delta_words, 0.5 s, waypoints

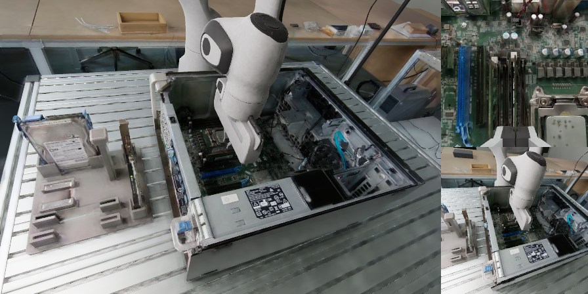R 87 409 386, -5 100 -2, -32 0 95, 1. Camera 478, 12 74 66, 99 -16 0

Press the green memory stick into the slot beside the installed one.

R down 2 near 1 tipaway 0 close 1
